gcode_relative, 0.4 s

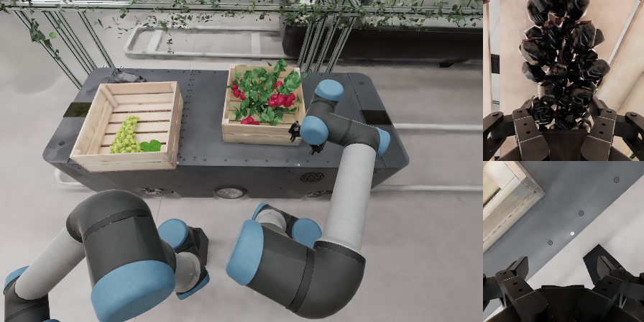R 331 -254 142, 0 1 -100, -69 -72 0, 85. L -480 439 29, -60 -49 -63, 67 -74 -6, 61. Camera -151 9 832, 51 -2 -86, 0 -100 2

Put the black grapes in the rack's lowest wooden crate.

T2 G91 G1 X-2.3 Y-1.2 Z-3.1 A0.0 B0.0 C0.0 S21.0
